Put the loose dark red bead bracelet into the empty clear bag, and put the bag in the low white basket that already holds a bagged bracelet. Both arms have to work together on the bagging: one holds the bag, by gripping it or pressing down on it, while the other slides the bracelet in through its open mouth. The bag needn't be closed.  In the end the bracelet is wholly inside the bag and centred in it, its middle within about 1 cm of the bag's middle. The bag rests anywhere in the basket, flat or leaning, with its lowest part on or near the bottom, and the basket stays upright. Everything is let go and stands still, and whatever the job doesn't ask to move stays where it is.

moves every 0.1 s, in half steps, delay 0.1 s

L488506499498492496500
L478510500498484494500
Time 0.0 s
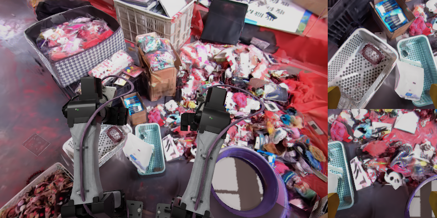C555 R538658343502588548600501494094 L454655350505586552600500490094

L450520504495466486493
L428524508492448479493
L411526516491434471492
L410526522491430467495
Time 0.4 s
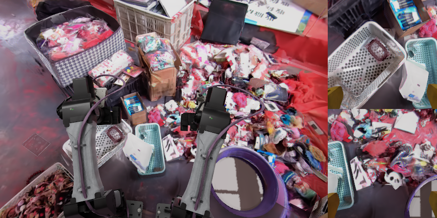C555 R538658343502588548600501494094 L443659350499588548599494513087

L406522522495428466493
L404512522499426466495
L401508516501424468494
L399508513501424468500
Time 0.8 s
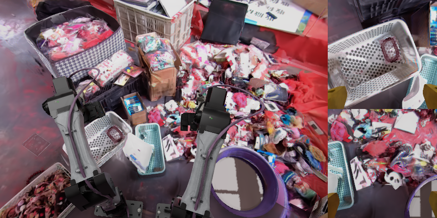C555 R538658343502588548600501494094 L426664353495591541584482551079

L396516507499422468493
L394520501499422466495
L395526491499422466493
L394530485499422466500
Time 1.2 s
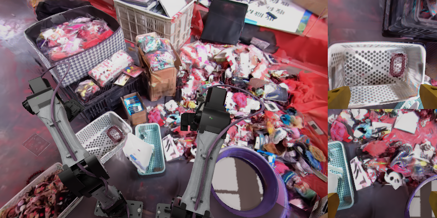C555 R538658343502588548600501494094 L408668354492593537554473580071

L396536475497422466494
L395538471497422466500
L394544463497420466494
L396550457497420466495
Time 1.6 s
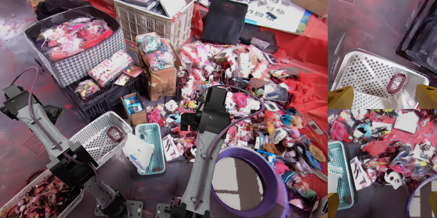C555 R538658343502588548600501494094 L388675350492595531514470594064

L399556448497420466493
L403560442497420464495
L408568433497420464494
L412574427497422464500
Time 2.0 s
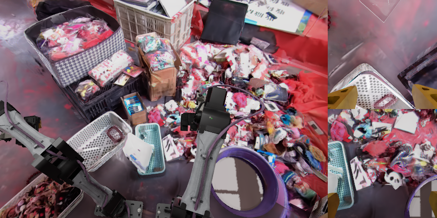C555 R538658343502588548600501494094 L370686341494596526471473592056

L419584419495422462494
L423590416495422462495
L436600413495426460493
L453608414492430458495
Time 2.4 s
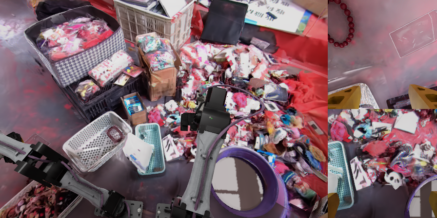C555 R538658343502588548600501494094 L354701327500598522435483574048

L476602428493444462500
L491592445491456465500
L507566467494472472500
L515550483496482478500
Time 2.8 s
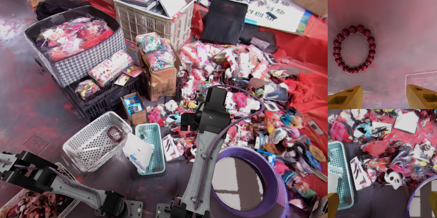C555 R538658343502588548600501494094 L350716317510598519417498556046

L515526491497488484500
L515516491499492488500
L515512491499494488500
L515512491499494488500
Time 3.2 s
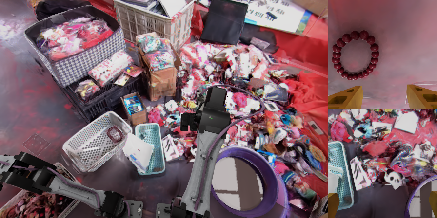C555 R538658343502588548600501494094 L350718317511598519416499554046

L515512491499494488500
L515512491499494488500
L515510493499496488500
L516510495499498490500
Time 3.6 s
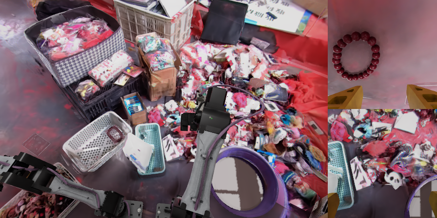C555 R538658343502588548600501494094 L350719316513597519415501553046

L512504497499498492500
L506498499
hold
hold
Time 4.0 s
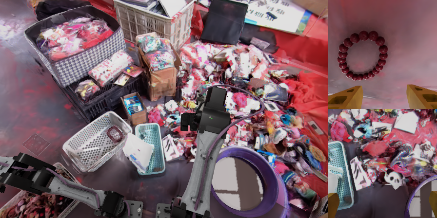C555 R538658343502588548600501494094 L352720316517597518415505552046

L496498500
L494496501
L494498501
L496498500
hold
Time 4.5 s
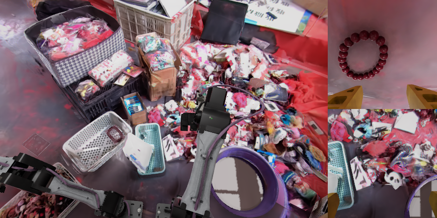C555 R538658343502588548600501494094 L352720316516597518415505552046

hold
L491506489502502500483
L482512479506502498483
L482528477505502494491
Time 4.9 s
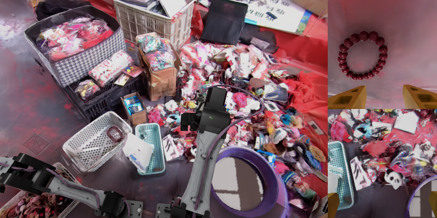C555 R538658343502588548600501494094 L350720315516597519414504551030

L492540481505502492500
L505536490505504490500
L510530503503506494500
L511526509504506496500
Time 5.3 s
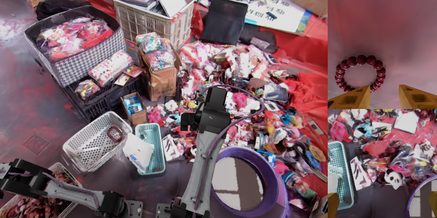C555 R538658343502588548600501494094 L349725311519596521413506550030

L511526509502506496500
L507526509502506498500
L507526511502506500500
L507524509
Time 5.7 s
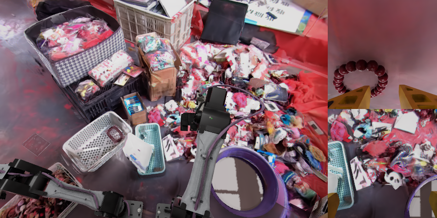C555 R538658343502588548600501494094 L349728312521595522414508550030

L509524511
L505518512500506502500
L505516512
L503508510
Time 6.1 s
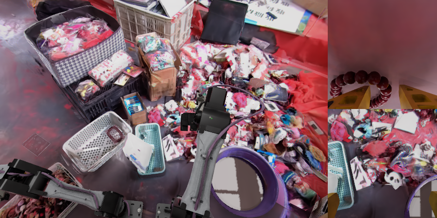C555 R538658343502588548600501494094 L350731311522595522414509550030

L503504510
L505504510
L505502510
L505502510
L505502510
L505504510
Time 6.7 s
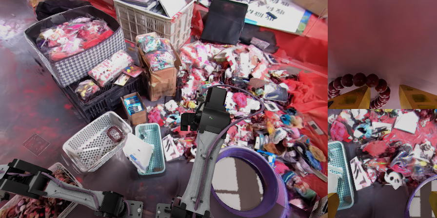C555 R538658343502588548600501494094 L350732311521595522414508550030

L505502508
L505502508
L505500512
L505496514
L505498514
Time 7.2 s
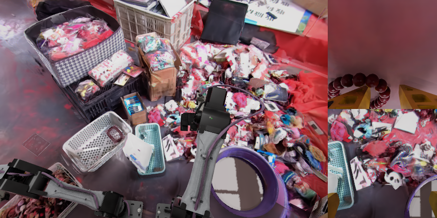C555 R538658343502588548600501494094 L350732312521595522414508550030

L505500512
L504500506
hold
L502500502
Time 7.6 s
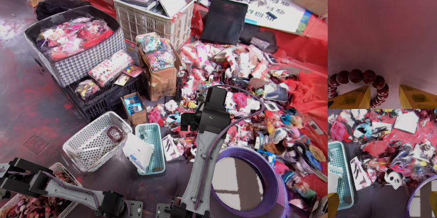C555 R538658343502588548600501494094 L350732313521595522414508551030

L502500504
L502498504
L502500502
L502500502
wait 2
L502498502500500500494
L502500502500500500494
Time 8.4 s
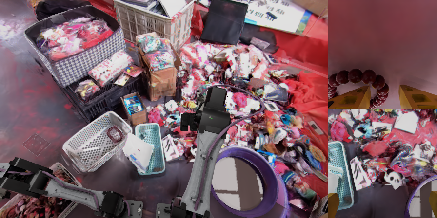C555 R538658343502588548600501494094 L350732313521595522414507551027

L504498500500500500488
L504498498500500498488
L504498498500500498489
L502498496500500498492
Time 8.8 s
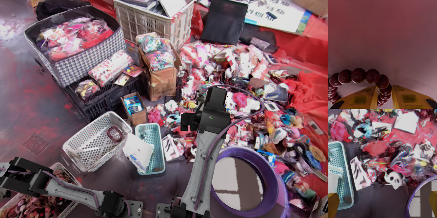C555 R538658343502588548600501494094 L351732314521595522415507552014

L502498496500498498492
L502498496500498498495
L500498496500498500504
L500498496
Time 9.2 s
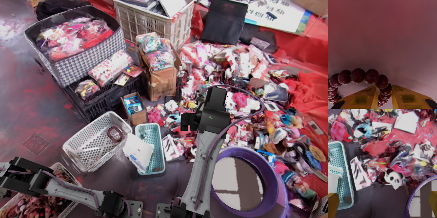C555 R538658343502588548600501494094 L351732314522595522415507552014

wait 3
R490502503500496500493 L494486502500500504500
R483506507500492500493 L491474507
R457512518502478502488 L483440517503500514500
R436518527502468504492 L474406524506500522500
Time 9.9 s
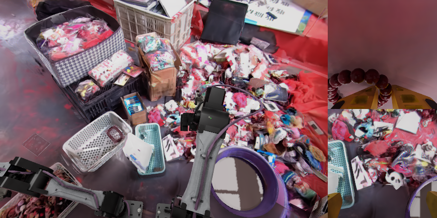C555 R536659344500588548600501498084 L351730314521595522415507552014

R409522536504454506488 L485368541510502527500
R389522541505444508492 L499330556515504533500
R379524544505438508488 L536322569514508529500
R373526545505436510492 L567330577516508523500
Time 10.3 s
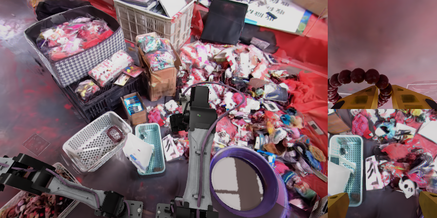C555 R520663349486588546597503524070 L351712320510596525417494555014

R371528539505436510488 L605370575513510509500
R368526535505436510492 L630408571510510497500
R368524527507436511489 L644442566507510489500
R365524523507436511492 L646454564507508489500
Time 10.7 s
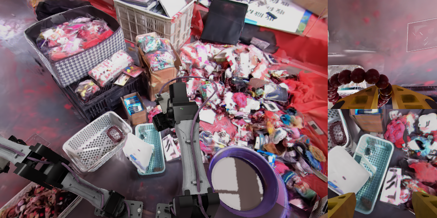C555 R500669353469587539584506554055 L371695332511596527422491562014

R365526515505436512488 L648464560505508492500
R362526512505436512492 L646466560507508493500
R364528505505436514489 L644476560508508497500
R364524501507438515492 L641482558510508497500
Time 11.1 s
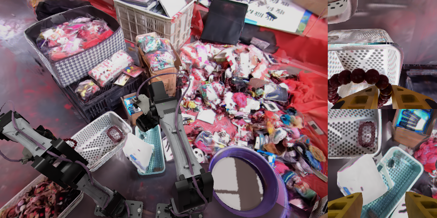C555 R480675354456586526562509578041 L398691340520595525428497569014

R367522497507440515488 L639490556510506499500
R369522493507442517492 L635494555512504501500
R385520494507452515500 L616496548514502501500
R401516494507460515500 L598496544516500501500
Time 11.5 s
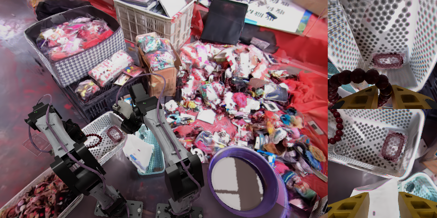C555 R461682353447584512538511592030 L424692346525594522436499576014

R428508498507472513500 L561492539516496501500
R448502502505482512500 L537492533514494501500
R468496503503490510500 L512490527512494501500
R478494502503492508500 L502490522510494501500
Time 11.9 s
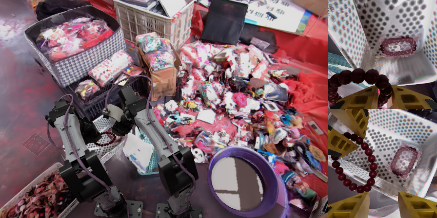C555 R453685352443582509528509595030 L433693348525594525436497577014

R482494500501494506500 L498490518510496501500
R484496497499494506500 L499490516510496501500
R486496495499494506500 L499490514510498501500
R486496495499494506500 L501490514508498501500
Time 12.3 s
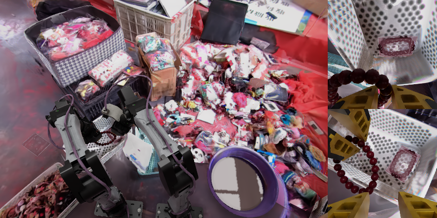C555 R452684353442581509528509596030 L433693349524594526435496576014

R488498497498494504500 L501490512508498501500
R492498497 L501492510
R496498500 L499494506
R498494500
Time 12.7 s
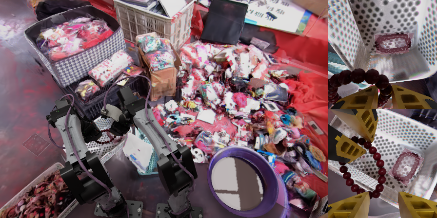C555 R451685352441580507525510596030 L433692350524593529434493575014

R500494500
hold
hold
hold
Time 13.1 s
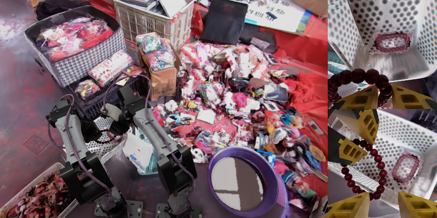C555 R451684352440580507525510596030 L433692350524593529434493575014

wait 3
R490512501
R480520504
R476524506
R479528510498504498500
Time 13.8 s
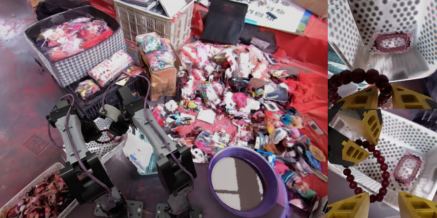C555 R448685352440580506523510597030 L433692350524593529434493575014

R483528511
R487528511500506498500
R489526513
R495524510500506498500
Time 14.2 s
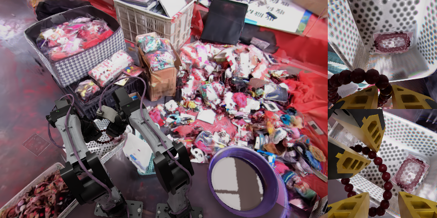C555 R445687352439579505523511597030 L433691350524593529434493575014

R497528510500506496500
R499534508498506496500
R499536506500506496500
R501534506500506496500
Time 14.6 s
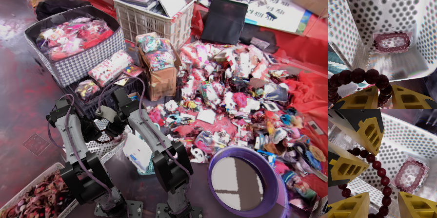C555 R444689353439579505523511597030 L433691350523593530434493575014

R501526508500506496500
R501518508500504496500
R503518508500504496500
R503516508500504496500
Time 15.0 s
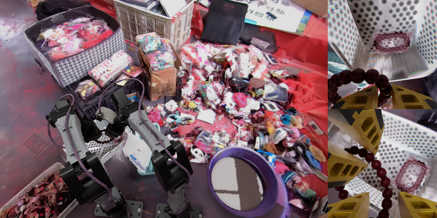C555 R444690352439579505523511597030 L433691350524593530434493575014

R503514508502504496500
R502512506
R502510504
R502510502
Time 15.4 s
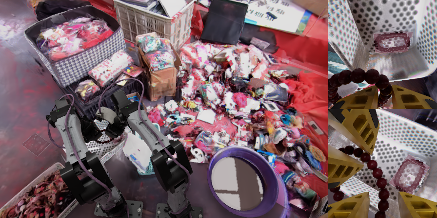C555 R444691353440580507524510596030 L433691350524593529434493575014

R502506500
hold
hold
hold
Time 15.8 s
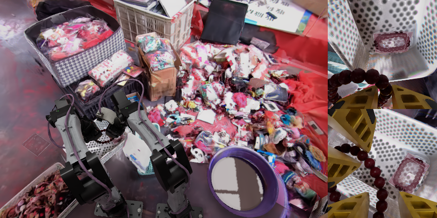C555 R445692353441581507525510596030 L433691350524593529434493575014

hold
R500500498498500500494
R500500498498500500494
R500500498500500500488
R500500498500500500488
R502500500500500500489
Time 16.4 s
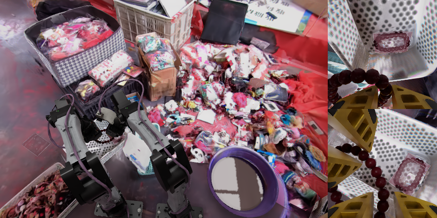C555 R444692353441580506525511596016 L433691351523593530434492575014

R504500504500502500491
R504500502500500500495
R502500502502498500492
R502500502502498500495
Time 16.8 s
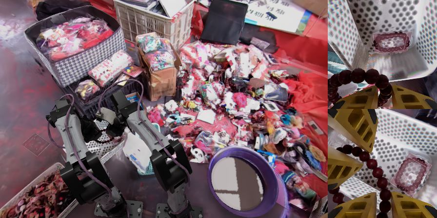C555 R444692353441580506526512596014 L433691351523593530434493575014

R502500500502498500495
R500500500502498500495
R500500500502498500504
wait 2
L502502500500502500514
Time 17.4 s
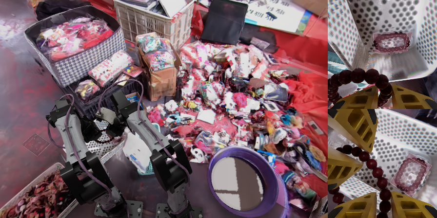C555 R444692353441580506526512596014 L433691350523593530434493575014

L502502500500502500511
L500500502500500500507
R500494500
R500494500
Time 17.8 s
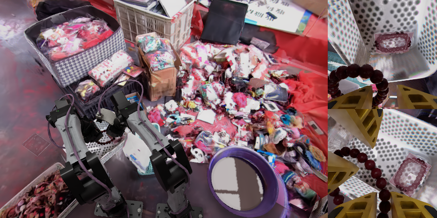C555 R444693353441581506524510597014 L433691350524593529434493575025

R500494500
R500494500 L498500502500500500509
R500494500 L498500502500500500509
R500494500 L494488499500500500506
R500494500 L491478493
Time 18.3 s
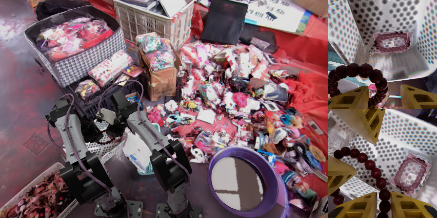C555 R444693353441581506525511596014 L433691350524593529434493575033

R500494500 L463458489503508508500
R500494502 L438444483501514514500
R500494502 L400464486501530530507
R500494502 L383492488500544542507
